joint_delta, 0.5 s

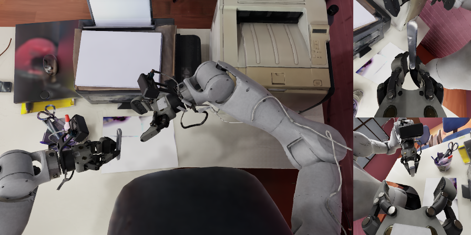R joints -17 -63 17 -87 25 -39 52, 328 113 348, -42 89 -17, 80 27 -53, 121. L joints 117 -41 -117 -131 -7 -34 -61, 266 182 293, 24 -87 -43, -77 -44 46, 15. Camera 188 5 1017, 23 -1 -97, -4 -100 0

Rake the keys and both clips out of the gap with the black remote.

R495485496496480513483427 L500500500500500500500485
